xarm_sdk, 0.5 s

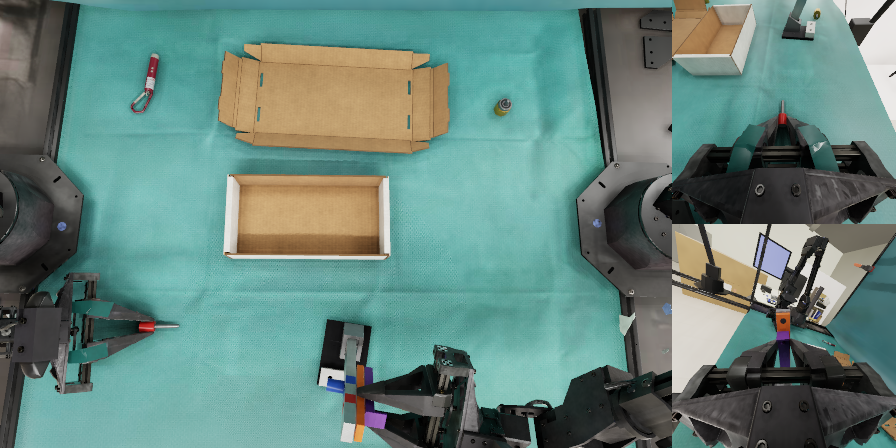R -227 -36 149, 16 99 -2, 90 -14 41, 20. L -148 269 15, 3 -83 -55, -100 -4 0, 13. Camera -130 9 684, 20 -2 -98, 1 -100 2
right.set_servo_cartesian([-227.2, -36.1, 148.7, 92.9, -65.9, 168.1])
right.set_gripper_position(226)
left.set_servo_cartesian([-147.7, 269.2, 15.0, 179.8, -56.6, -87.5])
left.set_gripper_position(147)

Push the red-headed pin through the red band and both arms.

right.set_servo_cartesian([-227.0, -36.1, 148.8, 92.8, -66.0, 168.1])
right.set_gripper_position(0)
left.set_servo_cartesian([-149.3, 263.4, 43.3, 180.0, -56.6, -87.9])
left.set_gripper_position(0)
